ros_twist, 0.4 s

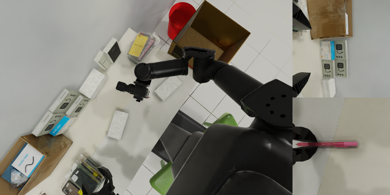R 351 -121 17, -8 -2 -100, 30 -95 0, 9. L 336 353 198, 96 -15 -25, -16 -99 -2, 94. Camera 296 -63 857, 3 -7 -100, -82 -57 2

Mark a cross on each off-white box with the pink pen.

right_twist: {linear: {x: -0.001, y: -0.002, z: 0.021}, angular: {x: 0.00, y: 0.00, z: 0.00}}
right_gripper: {position: 0.042}
left_twist: {linear: {x: 0.000, y: 0.000, z: 0.000}, angular: {x: 0.00, y: 0.00, z: 0.00}}
left_gripper: {position: 0.094}
